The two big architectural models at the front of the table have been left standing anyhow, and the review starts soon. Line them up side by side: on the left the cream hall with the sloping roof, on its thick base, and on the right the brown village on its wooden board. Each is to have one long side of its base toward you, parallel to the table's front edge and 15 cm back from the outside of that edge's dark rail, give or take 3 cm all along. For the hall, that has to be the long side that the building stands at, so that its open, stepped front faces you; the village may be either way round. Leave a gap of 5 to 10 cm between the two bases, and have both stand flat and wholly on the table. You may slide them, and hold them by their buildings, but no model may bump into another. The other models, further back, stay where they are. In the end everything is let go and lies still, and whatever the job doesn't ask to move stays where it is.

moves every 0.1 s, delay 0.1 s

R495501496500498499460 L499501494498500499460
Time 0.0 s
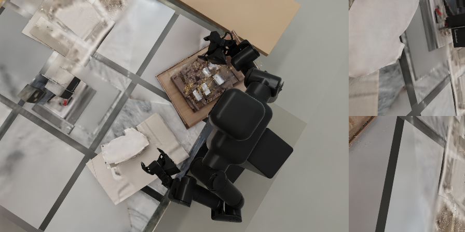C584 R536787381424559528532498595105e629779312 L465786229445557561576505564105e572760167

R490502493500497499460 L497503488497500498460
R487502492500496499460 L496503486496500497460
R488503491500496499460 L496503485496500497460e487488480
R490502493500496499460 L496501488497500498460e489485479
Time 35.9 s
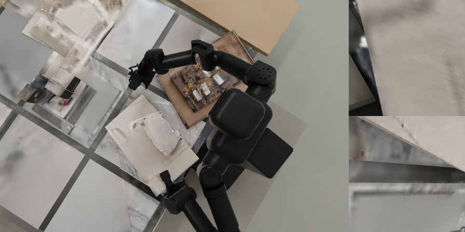C584 R433816329448578466418466546000e543745346 L502815177501600500589499545000e553717139

Re499495503 Le497493499
Le496494499
L498499499
hold
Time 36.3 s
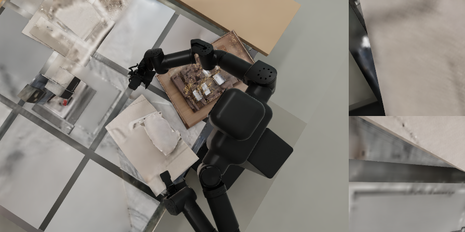C584 R433816329448578466418466546000e543744347 L502814176501600500589499545000e553715139

hold
hold
hold
hold
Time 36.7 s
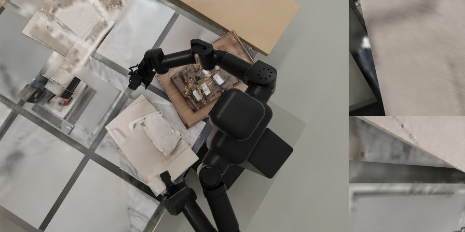C584 R433816328448578465418466546000e543744347 L502814176501600500589500546000e553715139

hold
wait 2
R500504496499500501500 L503505500500499500500
R501508492 L506510501500498500500
R503513488499499501500 L508513501
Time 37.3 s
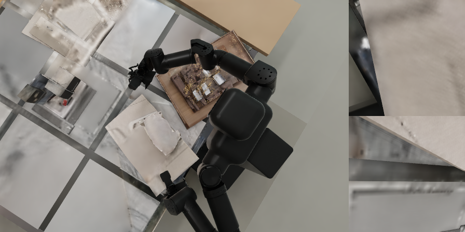C584 R432817328447578465419465547000e543745346 L503815176500600500589500546000e553715139

R503513487 L507514501500498500500
R503515489499499500500 L505514500
R503515490 L505515501500498500500
R503515490499499500500 L505515501
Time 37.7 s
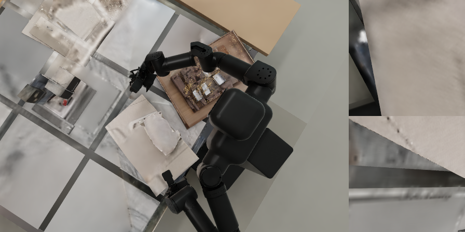C584 R433821325446576464419465546000e543747344 L505821176500600500588500548000e554718139

R503511492 L504511501e495502499
R503512493 L501511501e492503498
R503513493 L500513501
R504515492 L500515503501499499500
